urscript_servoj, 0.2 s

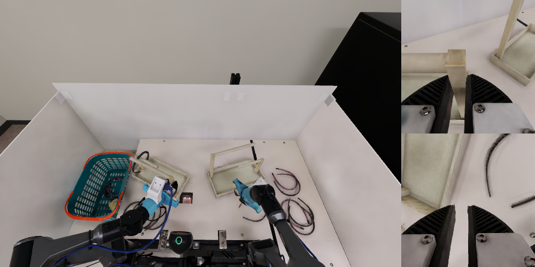R joints 8 62 -39 6 54 58, 213 -233 109, 28 12 -95, -73 -62 -29, 15. L joints -66 57 -31 66 36 -83, 242 89 198, 77 -38 -50, -45 -89 -1, 15. Camera -61 -38 923, 64 0 -77, 1 -100 1
servoj([0.1442, 1.0841, -0.6740, 0.0968, 0.9414, 1.0088]) # right
rq_move(213) # right
servoj([-1.1561, 1.0034, -0.5484, 1.1535, 0.6292, -1.4455]) # left
rq_move(215) # left

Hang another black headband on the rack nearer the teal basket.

servoj([-0.0491, 1.0940, -0.6138, 0.1276, 1.0016, 0.9034]) # right
rq_move(212) # right
rq_move(255) # left
